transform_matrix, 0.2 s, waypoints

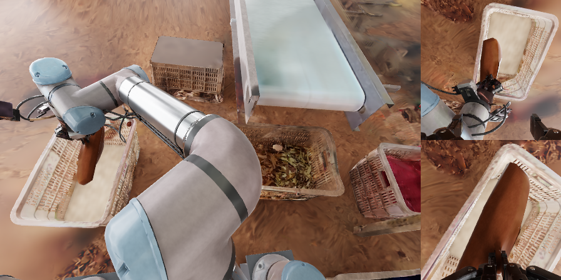R 499 337 466, 0 20 -98, -40 90 19, 9. L 373 348 762, 49 0 -87, -3 100 -2, 88. Camera 92 -35 1102, 50 -11 -86, -11 -99 6
right matrix: -0.918 -0.397 -0.002 0.499 -0.389 0.899 0.203 0.337 -0.078 0.187 -0.979 0.466; gripper: 0.009
left matrix: -0.874 -0.027 0.486 0.373 -0.031 1.000 -0.001 0.348 -0.486 -0.016 -0.874 0.762; gripper: 0.088

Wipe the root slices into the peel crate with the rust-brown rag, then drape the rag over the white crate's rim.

right matrix: -0.918 -0.398 -0.002 0.499 -0.390 0.898 0.203 0.337 -0.079 0.187 -0.979 0.466; gripper: 0.000
